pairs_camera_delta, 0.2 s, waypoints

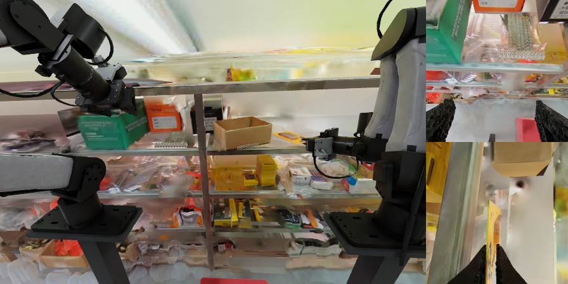R 342 -4 598, -53 -13 84, -8 -98 -20, 10. L -259 -86 458, 6 35 93, 100 -2 -6, 78. Camera 598, -4 -93 -37

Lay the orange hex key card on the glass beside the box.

R: position x=+3 y=+14 z=-5 rotation rx=-1.0 ry=-1.4 rz=+0.4 grip=+7 | L: position x=+0 y=+0 z=+0 rotation rx=+0.1 ry=-0.1 rz=+0.0 grip=+1
